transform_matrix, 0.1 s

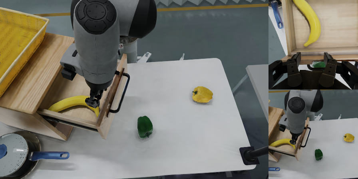R 618 -221 345, -8 -14 -99, -81 59 -2, 52. Camera 915 -188 884, -46 13 -88, 30 95 -2
matrix: -0.583 -0.809 -0.076 0.618 -0.797 0.587 -0.144 -0.221 0.161 -0.023 -0.987 0.345; gripper: 0.052

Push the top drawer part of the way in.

matrix: -0.536 -0.827 -0.172 0.633 -0.783 0.563 -0.266 -0.160 0.317 -0.008 -0.949 0.333
